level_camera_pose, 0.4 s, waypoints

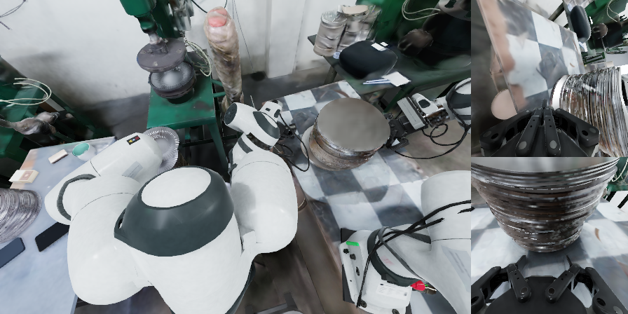R 490 699 443, -74 68 -4, -6 -2 100, 90. L 172 672 467, 66 71 23, 74 -67 -8, 1. Camera 708, -9 87 49, 99 10 0
R623675361426568496494498600090 L543668367566571523574433492001

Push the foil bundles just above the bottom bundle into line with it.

R624673359429571496494499600090 L543670363567572519574434491000
